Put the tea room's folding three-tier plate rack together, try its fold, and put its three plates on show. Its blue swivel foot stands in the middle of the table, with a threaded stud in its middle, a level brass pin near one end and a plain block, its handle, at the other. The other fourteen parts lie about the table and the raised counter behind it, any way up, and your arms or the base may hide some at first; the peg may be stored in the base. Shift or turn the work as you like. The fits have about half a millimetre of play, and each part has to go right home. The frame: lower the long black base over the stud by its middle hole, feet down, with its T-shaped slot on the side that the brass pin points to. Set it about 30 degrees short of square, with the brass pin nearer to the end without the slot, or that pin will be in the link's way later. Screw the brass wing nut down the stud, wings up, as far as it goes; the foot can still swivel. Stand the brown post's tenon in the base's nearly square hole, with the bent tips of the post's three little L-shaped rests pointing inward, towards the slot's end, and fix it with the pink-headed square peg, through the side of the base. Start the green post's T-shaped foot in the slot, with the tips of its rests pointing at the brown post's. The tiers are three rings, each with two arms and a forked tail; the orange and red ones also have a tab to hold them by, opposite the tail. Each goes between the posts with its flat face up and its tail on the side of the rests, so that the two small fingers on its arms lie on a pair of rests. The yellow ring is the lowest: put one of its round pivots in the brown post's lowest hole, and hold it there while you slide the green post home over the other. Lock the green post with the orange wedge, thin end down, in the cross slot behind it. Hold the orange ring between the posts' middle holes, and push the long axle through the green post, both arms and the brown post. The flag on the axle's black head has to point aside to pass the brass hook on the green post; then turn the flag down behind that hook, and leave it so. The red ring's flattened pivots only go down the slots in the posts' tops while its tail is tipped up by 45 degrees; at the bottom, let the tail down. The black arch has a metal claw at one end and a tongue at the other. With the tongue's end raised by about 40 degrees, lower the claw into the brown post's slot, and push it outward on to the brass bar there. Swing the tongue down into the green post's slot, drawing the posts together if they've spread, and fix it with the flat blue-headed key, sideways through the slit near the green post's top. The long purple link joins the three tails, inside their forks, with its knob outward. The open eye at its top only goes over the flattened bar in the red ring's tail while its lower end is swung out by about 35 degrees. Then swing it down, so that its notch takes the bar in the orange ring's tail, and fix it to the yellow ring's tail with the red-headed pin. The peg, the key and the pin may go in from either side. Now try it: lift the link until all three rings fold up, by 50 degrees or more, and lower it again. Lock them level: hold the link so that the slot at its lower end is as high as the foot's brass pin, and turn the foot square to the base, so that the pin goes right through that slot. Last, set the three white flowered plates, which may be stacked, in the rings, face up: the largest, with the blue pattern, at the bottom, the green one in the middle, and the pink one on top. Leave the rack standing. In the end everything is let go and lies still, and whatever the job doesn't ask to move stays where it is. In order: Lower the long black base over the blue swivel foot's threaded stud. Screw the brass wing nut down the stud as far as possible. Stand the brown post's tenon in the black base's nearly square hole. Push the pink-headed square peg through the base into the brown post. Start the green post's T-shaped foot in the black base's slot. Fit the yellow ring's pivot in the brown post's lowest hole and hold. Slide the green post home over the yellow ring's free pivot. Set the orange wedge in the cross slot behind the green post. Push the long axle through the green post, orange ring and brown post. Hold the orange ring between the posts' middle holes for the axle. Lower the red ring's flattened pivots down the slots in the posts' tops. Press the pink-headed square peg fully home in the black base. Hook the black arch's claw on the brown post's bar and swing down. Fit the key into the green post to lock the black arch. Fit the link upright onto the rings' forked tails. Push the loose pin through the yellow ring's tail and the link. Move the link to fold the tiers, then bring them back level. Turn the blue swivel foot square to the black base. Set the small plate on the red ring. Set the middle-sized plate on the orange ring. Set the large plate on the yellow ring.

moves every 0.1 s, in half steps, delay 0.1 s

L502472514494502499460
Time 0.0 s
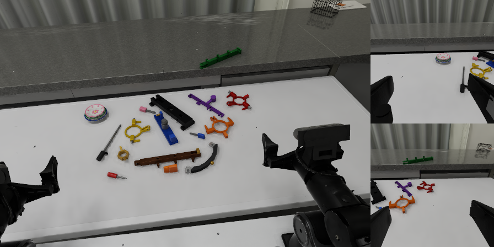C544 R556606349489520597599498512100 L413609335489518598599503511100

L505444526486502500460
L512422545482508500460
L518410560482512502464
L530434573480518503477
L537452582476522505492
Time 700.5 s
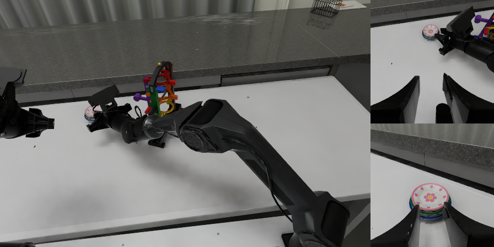C544 R427635406435534568572500569027 L420594349499572569600506496032

hold
hold
hold
R500504498
R500504498
R500504498
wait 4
R491512509500500500540
R484518516500500500540
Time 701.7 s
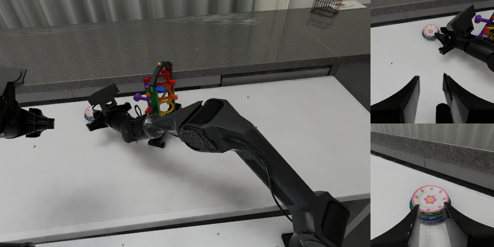C544 R427634406435534568572500569035 L420594349499572569600506496032

R480522521500500500533
R484532520498502498514
R490532517496502499505
R494528515
R494524515
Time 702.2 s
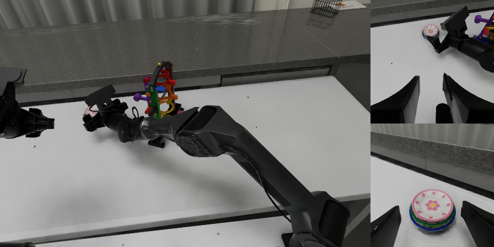C544 R423636409435532568572499569076 L420594349499572569600506496032

R492520515
R492522515
R494522515
R498520512
R499516508
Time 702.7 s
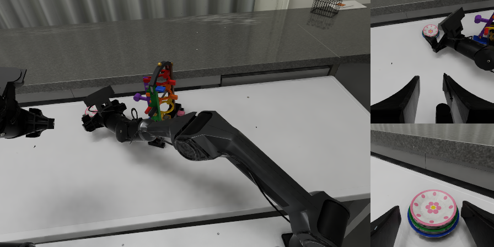C544 R421639412435532569572500569076 L420594349499572569600506496032

R501512506
R501510504
R501510504
R501510504
R502508504
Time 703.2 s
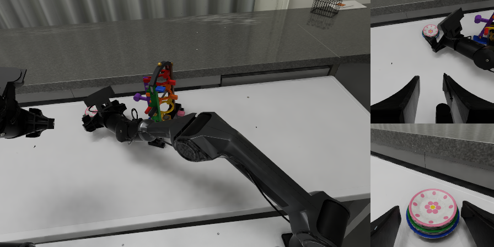C544 R421639412435533568572500569076 L420594349499572569600506496032

R502506502
hold
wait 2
R500500500500500500494
R500500500500500500494
R500500500500500500488
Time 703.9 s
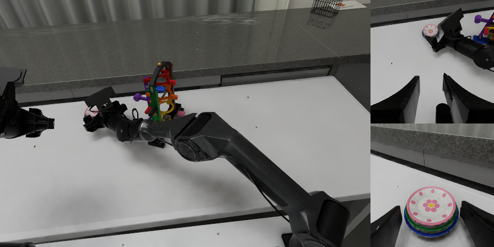C544 R421640412435534568572500569072 L420594349499572569600506496032

R500500500500500500488
R500500500500500500488
R500500500500500500488
R500500500500500500494
R500500500500500500494
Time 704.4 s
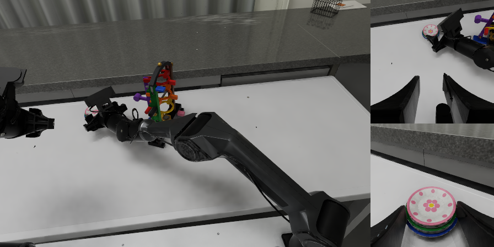C544 R421640412435534568572500569061 L420594349499572569600506496032

R500500500500500500494
R500500500500500500504
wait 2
R499478492
R498456484
R503446457498496498500
R503438433498492498500
